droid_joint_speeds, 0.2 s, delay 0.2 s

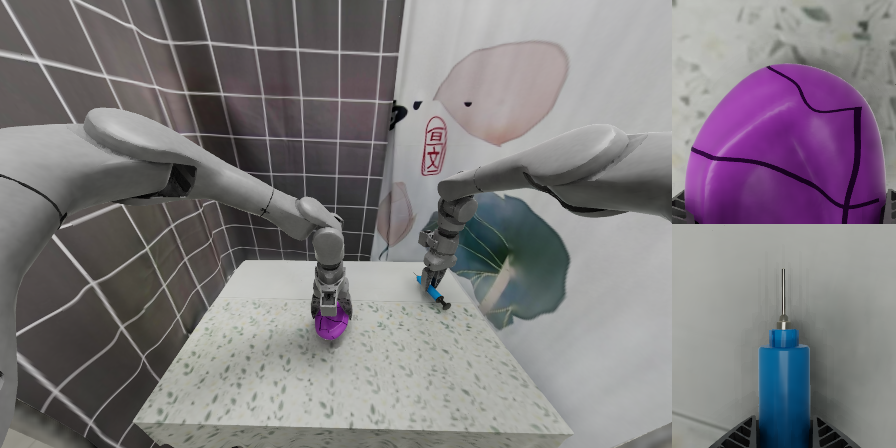R joints 59 -25 -151 -55 120 -61 18, 570 -324 50, 0 1 -100, 30 -95 -1, 28. L joints -59 23 130 -104 5 -14 -52, 455 42 46, 9 0 -100, 3 100 0, 108. Base. Camera 44 23 614, 88 1 -48, 1 -100 -1

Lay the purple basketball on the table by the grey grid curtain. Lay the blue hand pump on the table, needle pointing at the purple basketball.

[0.05, 0.08, 0.04, 0.03, 0.10, -0.10, -0.07, 0.81, 0.00, 0.07, -0.05, 0.17, 0.00, -0.23, -0.05, 0.14, 0.000, 0.000, 0.00]
